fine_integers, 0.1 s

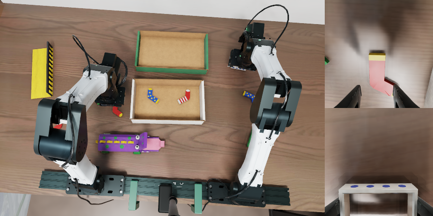R 526 -281 19, 29 -5 -95, -14 -99 1, 63. L 304 221 46, -1 3 -100, 2 -100 -3, 32. Camera 10 23 925, 31 1 -95, 6 -100 1
52646,-28065,1947,30713,-2148,4676,6320,30448,22087,4563,-31149,-328,127,3207

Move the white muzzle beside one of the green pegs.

50468,-28421,4254,30915,220,5603,2242,31456,21876,5937,-31368,-277,1478,3218
